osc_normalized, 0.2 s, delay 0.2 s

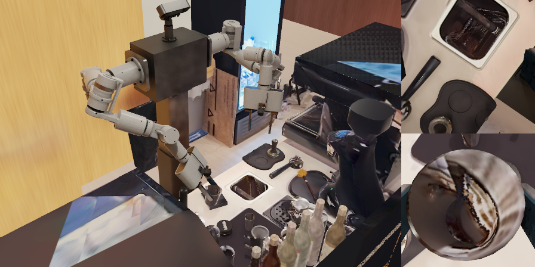R 531 -223 164, 49 35 -80, 52 -85 -5, 61. L 474 107 287, 14 -20 -97, -82 -58 0, 78. Base. Camera 1413 -1075 1282, -62 55 -56, 67 75 0

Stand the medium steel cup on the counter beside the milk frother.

[-0.103, -0.092, -0.136, -0.068, 0.091, -0.223, 0.57, 0.000, 0.000, 0.000, 0.000, 0.000, 0.000, -0.65, 0.000, 0.000, 0.000]
